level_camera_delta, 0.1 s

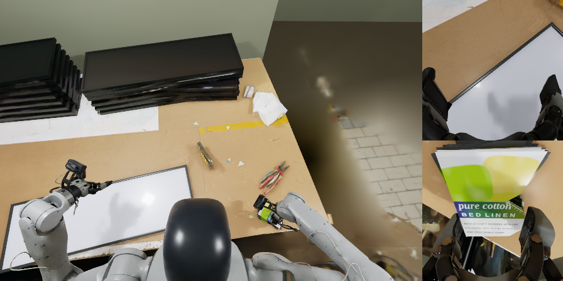R 318 1101 144, 0 100 0, 57 0 82, 81. L -487 871 278, 33 58 74, 92 -2 -40, 121. Camera 1129, 0 89 46, 100 0 0

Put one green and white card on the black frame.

R500496499500501500491
